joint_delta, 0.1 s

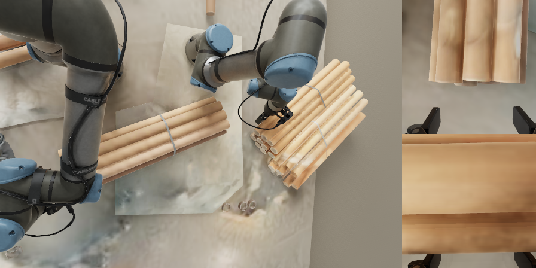R joints -210 -98 -146 -3 73 35, -396 -485 40, -46 -18 -87, -37 93 0, 88. L joints 66 -93 -112 -72 98 237, -374 484 153, 4 -20 -98, -99 -16 0, 88. Camera -180 260 1061, -18 -34 -92, -22 -90 38

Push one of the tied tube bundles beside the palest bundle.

R483493514506513475501
